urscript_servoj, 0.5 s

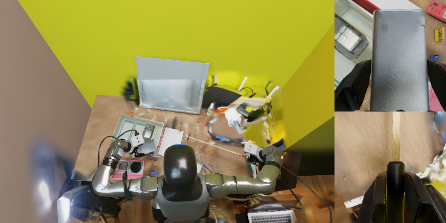R joints 20 -95 2 27 41 -20 69, 160 -373 111, 15 31 -94, 90 -44 0, 18. L joints 3 96 11 -20 -48 28 -56, 221 188 141, 17 -57 -80, -94 -33 3, 66. Camera -143 41 1156, 50 1 -87, -3 -100 -2
servoj([0.3559, -1.6511, 0.0343, 0.4691, 0.7096, -0.3494, 1.1994]) # right
rq_move(199) # right
servoj([0.0589, 1.6752, 0.1835, -0.3453, -0.8386, 0.4868, -0.9805]) # left
rq_move(48) # left

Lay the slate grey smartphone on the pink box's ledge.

rq_move(255) # right
servoj([0.0859, 1.6380, 0.2122, -0.1175, -0.6818, 0.1924, -1.2516]) # left
rq_move(177) # left
